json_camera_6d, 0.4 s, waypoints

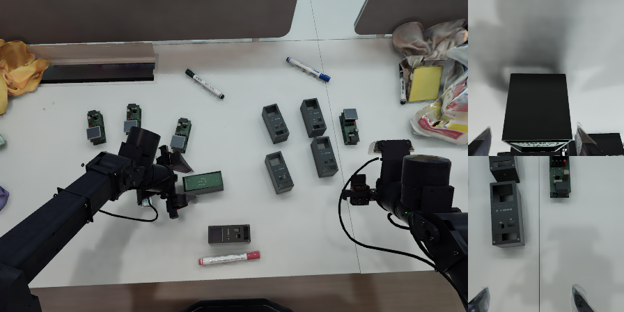R 288 51 645, -3 -22 97, 100 -3 2, 57. L -103 69 739, 54 20 82, -21 -91 36, 61. Camera 756, 1 -38 -93
{"right": {"position": [0.288, 0.051, 0.645], "rotation": [-0.025, -0.974, -0.225, 0.999, -0.030, 0.019], "gripper": 0.057}, "left": {"position": [-0.103, 0.069, 0.739], "rotation": [-0.817, 0.363, 0.447, -0.207, -0.909, 0.361], "gripper": 0.061}}

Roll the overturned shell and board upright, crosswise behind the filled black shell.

{"right": {"position": [0.288, 0.052, 0.645], "rotation": [-0.025, -0.974, -0.224, 0.999, -0.030, 0.019], "gripper": 0.057}, "left": {"position": [-0.104, 0.070, 0.745], "rotation": [-0.805, 0.372, 0.463, -0.211, -0.908, 0.362], "gripper": 0.003}}
